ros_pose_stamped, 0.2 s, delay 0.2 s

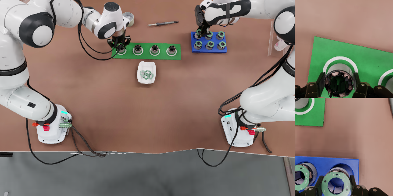R 556 -330 61, -3 22 -97, 100 8 -1, 47. L 454 174 30, -1 0 -100, 21 -98 0, 47. Camera -238 3 1142, 31 -1 -95, 2 -100 1
right_pose: {position: {x: 0.5556, y: -0.3304, z: 0.0607}, orientation: {x: -0.672, y: -0.731, z: -0.074, w: 0.086}}
right_gripper: {position: 0.0470}
left_pose: {position: {x: 0.4535, y: 0.1738, z: 0.0297}, orientation: {x: 0.995, y: 0.104, z: -0.004, w: 0.000}}
left_gripper: {position: 0.0469}

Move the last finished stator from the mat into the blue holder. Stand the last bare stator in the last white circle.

right_pose: {position: {x: 0.5624, y: -0.3274, z: 0.0492}, orientation: {x: -0.673, y: -0.730, z: -0.079, w: 0.087}}
right_gripper: {position: 0.0072}
left_pose: {position: {x: 0.4535, y: 0.1738, z: 0.0297}, orientation: {x: 0.994, y: 0.105, z: -0.005, w: -0.001}}
left_gripper: {position: 0.0068}
